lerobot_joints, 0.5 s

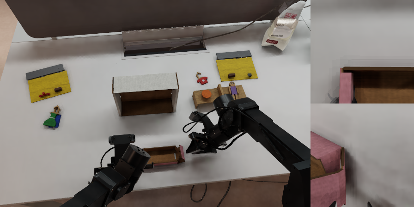R joints 9 125 94 -60 -41 4, 377 -127 39, -15 64 -76, 1 -76 -65, 24. L joints -37 108 65 -21 -25 -33, 365 93 28, 55 6 -84, 2 -100 -6, 8. Camera 155 7 756, 50 -3 -87, -8 -100 0
{"right_j1.pos": 9.4, "right_j2.pos": 125.0, "right_j3.pos": 93.7, "right_j4.pos": -60.2, "right_j5.pos": -40.6, "right_j6.pos": 4.0, "right_grip.pos": 28, "left_j1.pos": -37.5, "left_j2.pos": 107.7, "left_j3.pos": 64.9, "left_j4.pos": -21.0, "left_j5.pos": -25.1, "left_j6.pos": -32.7, "left_grip.pos": 10}

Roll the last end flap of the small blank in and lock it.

{"right_j1.pos": 13.0, "right_j2.pos": 125.5, "right_j3.pos": 94.2, "right_j4.pos": -57.3, "right_j5.pos": -39.5, "right_j6.pos": 8.7, "right_grip.pos": 29, "left_j1.pos": -37.5, "left_j2.pos": 107.7, "left_j3.pos": 64.9, "left_j4.pos": -21.0, "left_j5.pos": -25.1, "left_j6.pos": -32.7, "left_grip.pos": 0}
